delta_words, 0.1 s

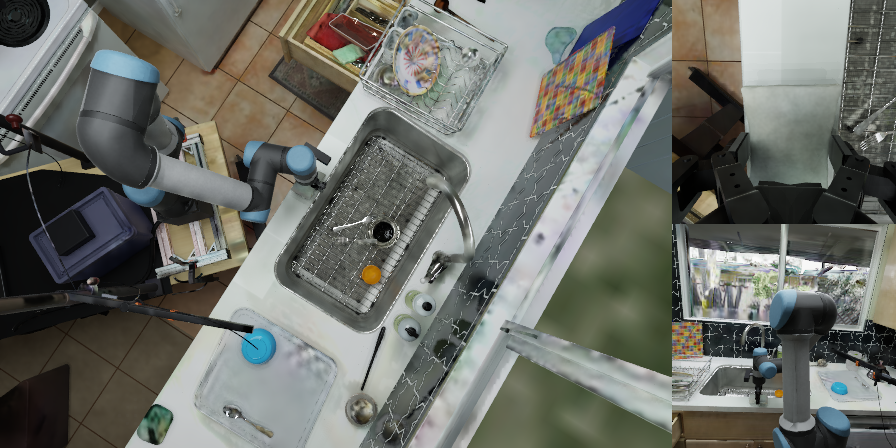R -91 1305 263, 0 100 -1, 85 0 -53, 66. Camera 1576, 0 100 9, 100 0 0

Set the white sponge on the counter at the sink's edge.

R right 26 up 14 away 40 tipaway 0 close 14
